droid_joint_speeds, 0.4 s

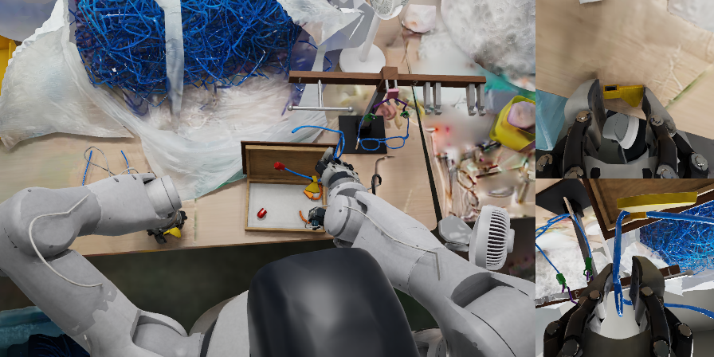R joints -98 96 120 -131 -46 -12 17, 423 -83 228, 74 8 -66, 17 93 31, 17. L joints -43 -53 80 -121 -89 33 -12, 301 309 17, -2 6 -100, 48 -87 -6, 41. Camera 45 54 1144, 34 0 -94, 2 -100 0

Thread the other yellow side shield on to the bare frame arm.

[0.02, -0.04, -0.04, -0.01, -0.13, 0.01, -0.08, 1.00, -0.13, 0.01, 0.03, -0.04, 0.02, 0.04, -0.10, 1.00]
